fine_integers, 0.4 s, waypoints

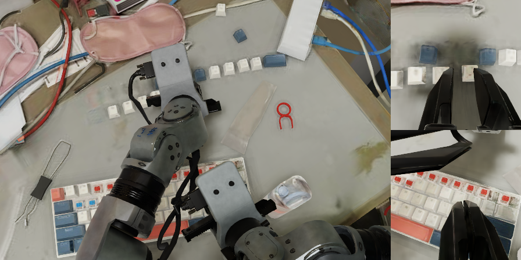R 209 -51 73, 69 19 -70, 19 -98 -8, 0. L 387 -75 17, 61 -20 -77, -12 -98 16, 19. Camera 118 -5 715, 27 -9 -96, -31 -95 0
20947,-5088,7262,-27541,-2124,-11467,0,38674,-7473,1722,27848,-905,9679,1946

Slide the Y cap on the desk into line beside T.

20950,-5099,7254,-27540,-2122,-11462,0,38468,-8191,1983,27884,-870,9539,1900
